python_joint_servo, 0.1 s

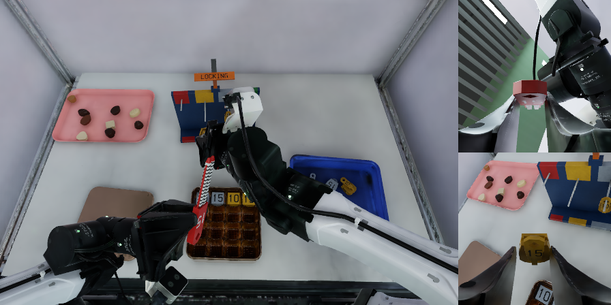R joints 50 84 61 8 20 24, 332 22 268, 84 48 -24, 40 -86 -31, 31. L joints -45 67 18 81 49 107, 132 26 356, -15 -92 35, 63 -36 -69, 26. Camera 27 -23 737, 49 1 -87, 1 -100 0
right.servo_j([0.866, 1.469, 1.073, 0.133, 0.344, 0.424])
right.gripper.move(0.031)
left.servo_j([-0.794, 1.165, 0.307, 1.408, 0.863, 1.866])
left.gripper.move(0.026)

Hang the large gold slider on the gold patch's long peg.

right.servo_j([0.886, 1.572, 1.013, 0.330, 0.488, 0.353])
right.gripper.move(0.019)
left.gripper.move(0.000)
